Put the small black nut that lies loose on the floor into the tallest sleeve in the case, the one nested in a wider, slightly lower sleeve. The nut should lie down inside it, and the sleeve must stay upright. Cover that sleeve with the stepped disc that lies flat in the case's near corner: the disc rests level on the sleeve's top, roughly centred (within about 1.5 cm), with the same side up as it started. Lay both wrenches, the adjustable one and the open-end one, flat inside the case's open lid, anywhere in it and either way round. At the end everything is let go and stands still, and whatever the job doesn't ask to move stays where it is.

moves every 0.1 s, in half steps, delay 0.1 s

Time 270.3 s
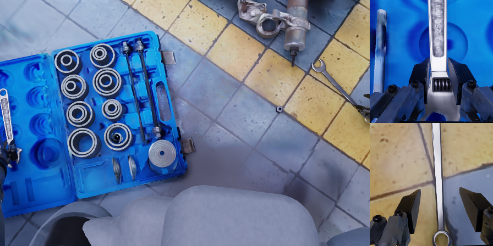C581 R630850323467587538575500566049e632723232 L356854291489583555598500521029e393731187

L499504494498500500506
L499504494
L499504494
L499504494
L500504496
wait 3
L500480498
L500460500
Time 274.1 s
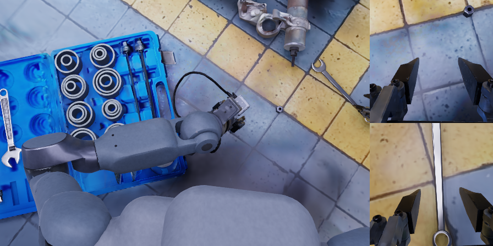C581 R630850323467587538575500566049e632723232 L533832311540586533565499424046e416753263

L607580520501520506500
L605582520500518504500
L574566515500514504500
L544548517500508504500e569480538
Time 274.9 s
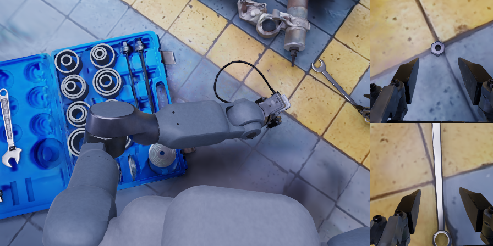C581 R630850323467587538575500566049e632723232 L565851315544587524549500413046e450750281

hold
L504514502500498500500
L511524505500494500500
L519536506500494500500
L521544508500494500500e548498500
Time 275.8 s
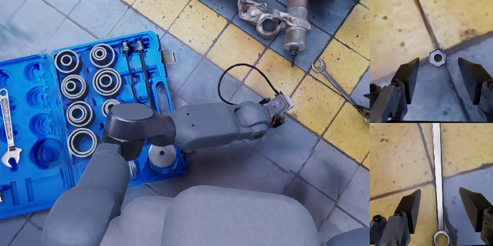C581 R630850323467587538575500566049e632723232 L570861317543586526553500415046e459751280

L502506502500500500460
L502502500500500500460
L502500500500500500466
L502500498500500500481
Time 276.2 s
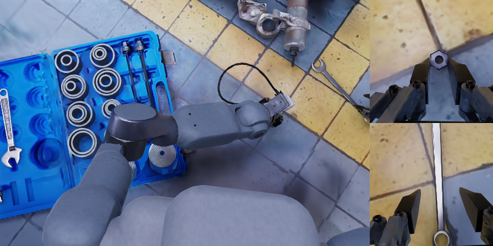C581 R630850323467587538575500566049e632723232 L570862318543587527553500415020e460751280

L502500498500500500481
L502500498500500500481
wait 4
L500480500
L498458500
L479424496498498500490
L459402493498496500490
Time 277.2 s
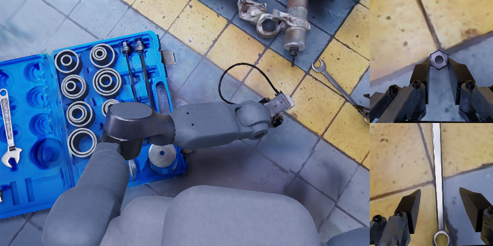C581 R630850323467587538575500566049e632723232 L569859317542587527553501415020e459750281

L428398484496492502490
L409402477494490503490e389470519
L396412472494490503490e387462515
L390418475496492504490
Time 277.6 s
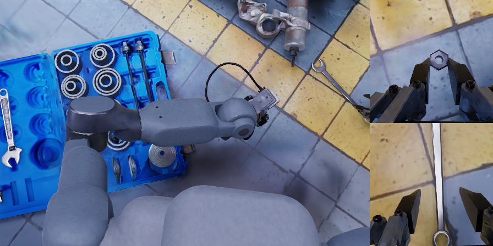C581 R630850323467587538575500566049e632723232 L549840314535590526560500420020e437746283

L384442469495490505490
L378462470492488503490
L367480467491488505490e393448482
L364486470491486505490e395436484
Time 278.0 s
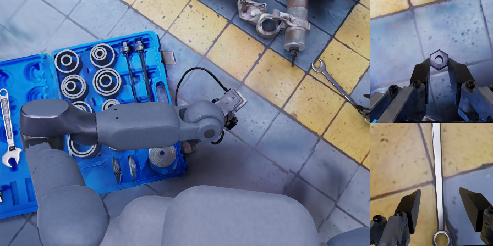C581 R630850323467587538575500566049e632723232 L527831310529592525565500424020e417741281

L364488472493488507490
L362490470491488507490
L364490470491486505490
L362492470491486505490
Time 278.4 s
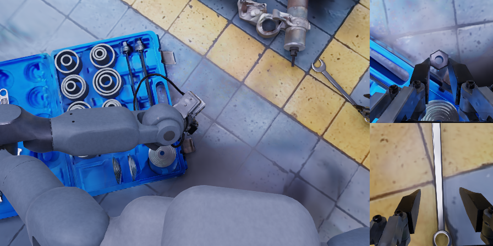C581 R630850323467587538575500566049e632723232 L494829304521595521574499432020e394726274

L363492468491486507490e422414457
L362492470491486507490e430410454
L362490472491486507490
L358492475493486507490
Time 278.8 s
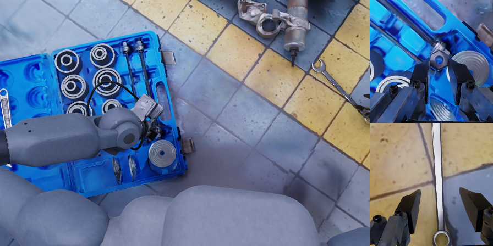C581 R630850323467587538575500566049e632723232 L465828297515598516580498441020e378710263

L360492474493486507490
L358494473491484509490
L360494472491486509490
L358496475493486507490
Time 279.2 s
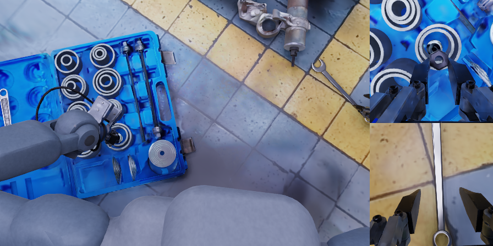C581 R630850323467587538575500566049e632723232 L440827293509599512585498448020e369696252

L389498481495488507490
L422500487495492507490
L469498494
L484498500
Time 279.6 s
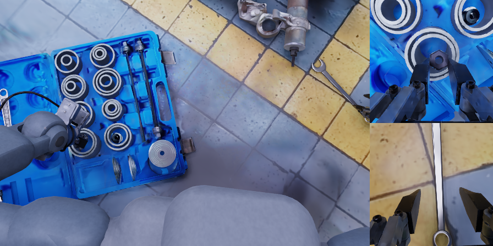C581 R630850323467587538575500566049e632723232 L418826288504600508589500455020e366685243

hold
hold
L498512502
L498526502
L500552500
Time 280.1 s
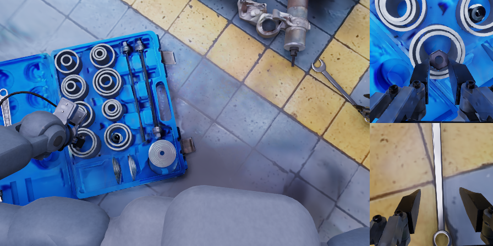C581 R630850323467587538575500566049e632723232 L416827288503600508589500455020e366685243

L498570498
L495574495
L494572497
L494562497
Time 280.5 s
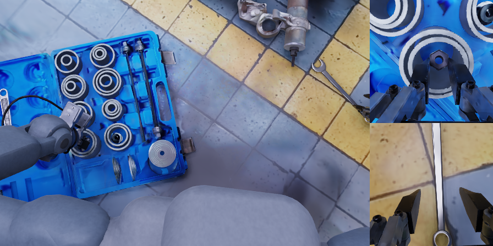C581 R630850323467587538575500566049e632723232 L417841289504600508589500455020e368694249

L494552499
L494534499
L496522498
L498510500500500500514
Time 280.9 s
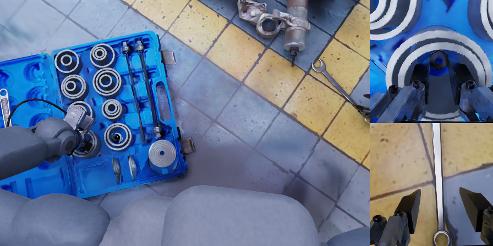C581 R630850323467587538575500566049e632723232 L416850288504600508589500455020e371700253

L500504500500500500508
L500500500502500500505
hold
hold
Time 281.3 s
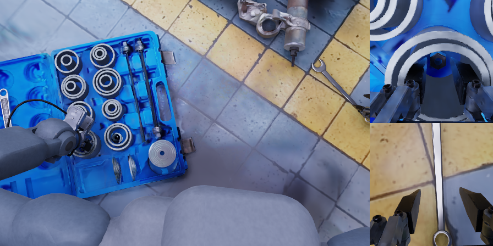C581 R630850323467587538575500566049e632723232 L416851288504600508589500455027e371701253

hold
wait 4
L500480500
L500458500
L506424501500500500508
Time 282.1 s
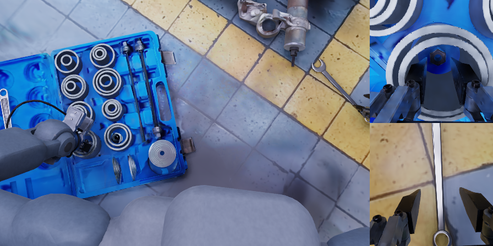C581 R630850323467587538575500566049e632723232 L416848287503600508589501455027e370699252

L515398506500500498508
L557418503500510498528
L594448497500518500524
L635482486496524498537
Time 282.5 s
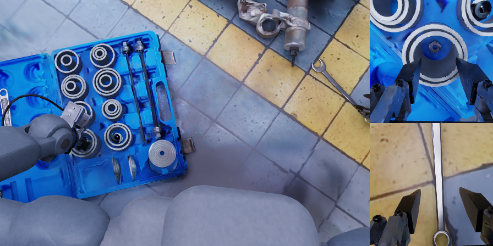C581 R630850323467587538575500566049e632723232 L417834287501600507588502453041e367690247

L649502484496526500525
L657510485496528500537
L653512482494530501526
L643520485494528501518
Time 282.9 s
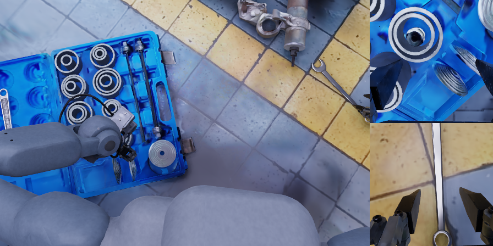C581 R630850323467587538575500566049e632723232 L445833284501600504579502438083e374705259

L631528486496526502506
L592532493498520502500
L558532495498514502500e566524561
L520522502e536506536
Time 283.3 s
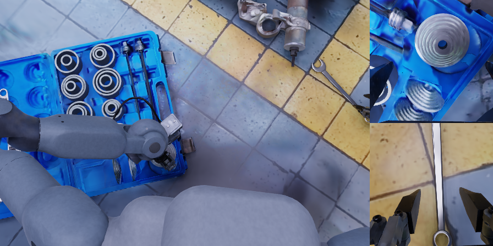C581 R630850323467587538575500566049e632723232 L473838280501600500566499424101e392719279

L505508505
L495502505
hold
hold
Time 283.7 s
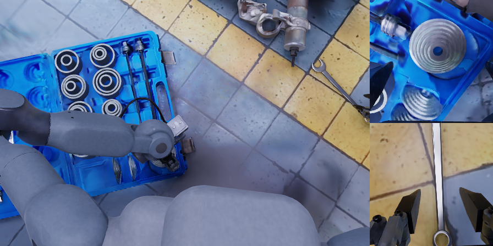C581 R630850323467587538575500566049e632723232 L475840280500600500564500423101e396720282

hold
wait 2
L500514500
L502528500
L502544498
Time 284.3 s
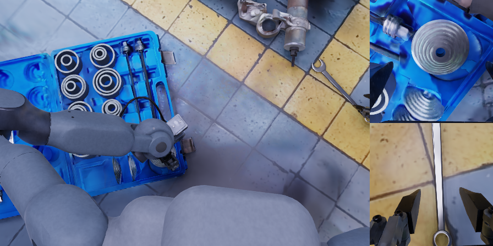C581 R630850323467587538575500566049e632723232 L475842281500600500564500423101e397720283

L502554496e534504528
L498546496e534496536
L494532503
L496520502
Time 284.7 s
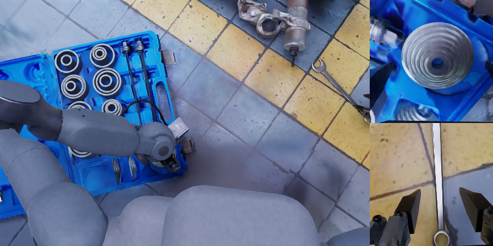C581 R630850323467587538575500566049e632723232 L475851280500600500564500424101e402722287

L500514500e523490525
L502508498e526482531
L500502504
L498502502500500500460
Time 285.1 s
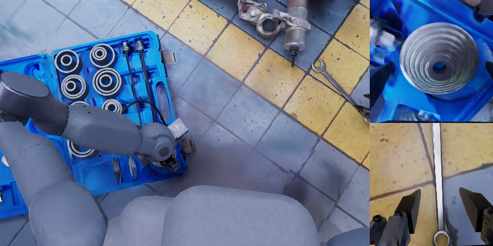C581 R630850323467587538575500566049e632723232 L475853280500600500564500424101e406720291

L502502500500500500460
L502500500500500500460e507494507
L502498500500500500460e507496507
L502498500500500500460
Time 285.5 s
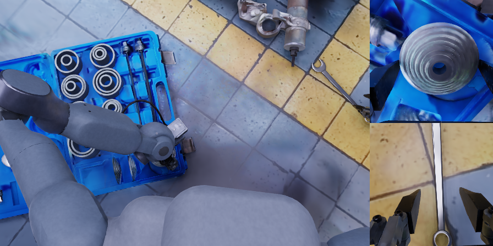C581 R630850323467587538575500566049e632723232 L475853280500600500565500424086e406720292

L502498500500500500460
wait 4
L502478500
L502458500
L484426502500494498490
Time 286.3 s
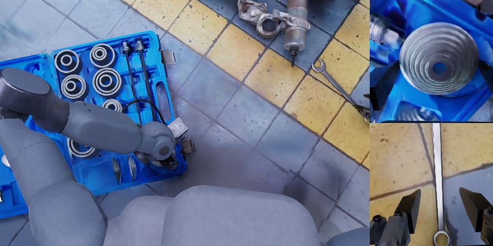C581 R630850323467587538575500566049e632723232 L475852280499600500565501424086e406719292

L470402504500488498490e445422494
L429418510502474498490e420416467
L399442512502462498490
L362474510500452502490
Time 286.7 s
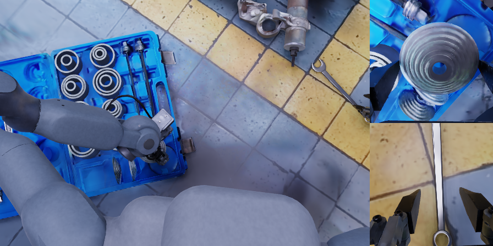C581 R630850323467587538575500566049e632723232 L468836282501600500572500431086e395706289

L364488512500450500490
L359494515500450500490
L353494519500448500490
L365504520500452502490
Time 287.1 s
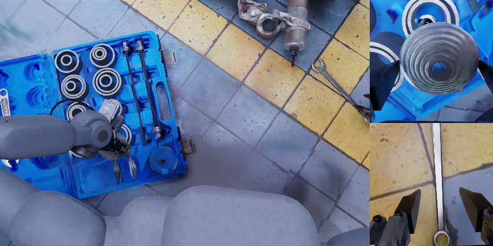C581 R630850323467587538575500566049e632723232 L436832284501600500593499464086e375693267

L379512518502458502490
L425524511502476500490e488496465
L458532505500488502490
L488528503
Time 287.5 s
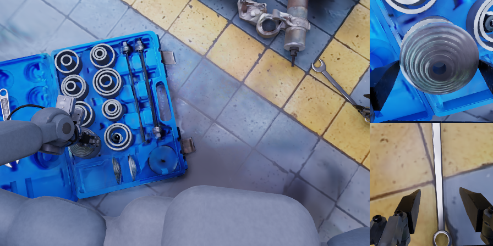C581 R630850323467587538575500566049e632723232 L416836286500600500599500488086e369688255

L496518502
L496508502
L498504500
L498502500500500500517
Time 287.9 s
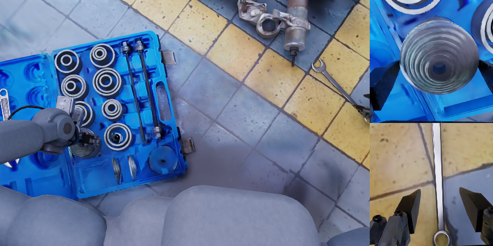C581 R630850323467587538575500566049e632723232 L416839287500600500599500489086e370690257

L500502500500500500517
L500500500500500500514
L498500500500500500505
hold
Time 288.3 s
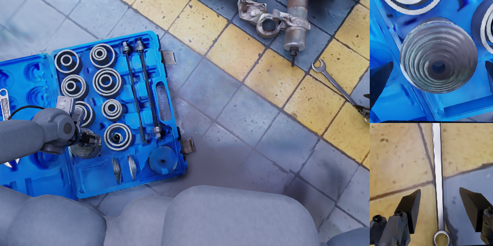C581 R630850323467587538575500566049e632723232 L416839287500600500599500489101e370690257

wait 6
R493512507 L500480500
R486522516 L500460500
R479538525 L506426501
R479546531500502500500 L510400503
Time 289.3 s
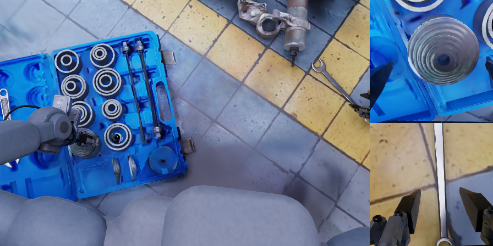C581 R627854324467587538575500566049e630726235 L414833286499600499599501489101e369687252

R486542522 L513412505
R496530515 L515436508
R503518508 L510468503
R503512506 L508488503
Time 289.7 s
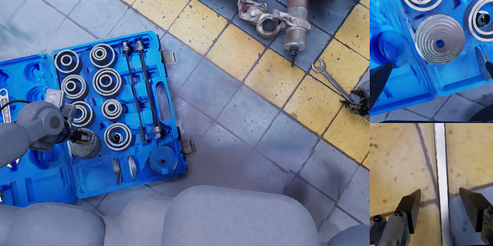C581 R624861328467587538576501565049e624732241 L415819287499600500599501489101e366682241

R500504504500500500460 L506498499
R502500502500500500460 L504498500
R500500500500500498461 L504498500
R502500500500500498480 L504498500
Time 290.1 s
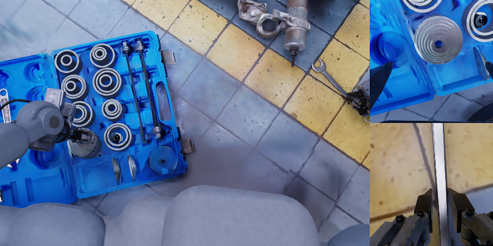C581 R624862329467587538576500565017e622733242 L415818287500600500599500489101e366682240

R500500500500500500486
R502500500500500500486
R502500500500500500486
hold
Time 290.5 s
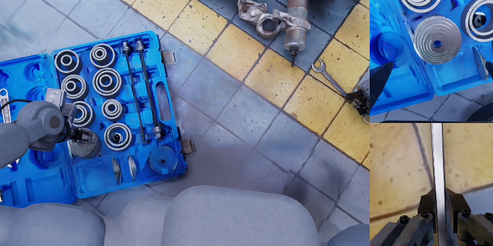C581 R624862329467587538576500565014e623732241 L415818287500600500599500489101e366682241

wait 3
R500480500 L519498504502510498491
R500462500 L539496507504522496491
R482428500502496500490 L580492515509542489483
R460406499502492502490 L607490520512558486488
R414404492502482504490 L621490516512564484483
